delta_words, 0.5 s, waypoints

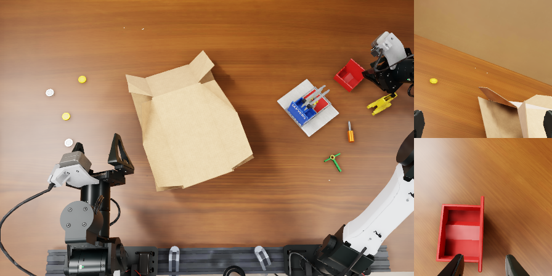R 438 826 450, -39 79 46, 72 -4 69, 34. L -228 711 210, -7 7 99, 94 -34 9, 92. Camera 896, 0 95 30, 100 0 0

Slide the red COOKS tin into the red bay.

R left 5 down 21 away 3 tipnear 3 cw 1 tipleft 1 close 1 L right 0
